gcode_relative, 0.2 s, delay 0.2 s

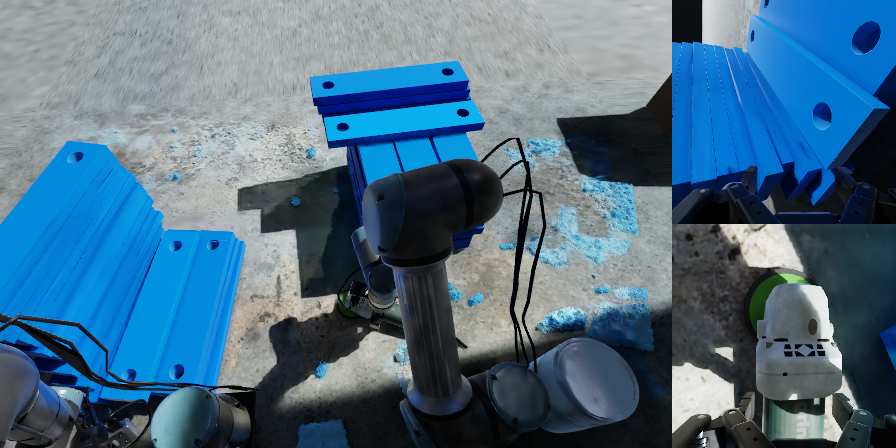R 324 -120 44, 16 -7 -98, 91 -38 18, 78. L 82 598 213, 76 43 -50, -43 -24 -87, 78. Camera -112 18 1168, 56 -1 -83, -6 -100 -3

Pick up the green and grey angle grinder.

T1 G91 G1 X0.9 Y-0.1 Z-2.0
T2 G91 G1 X0.0 Y0.0 Z0.0 A0.0 B0.0 C0.0 S77.5
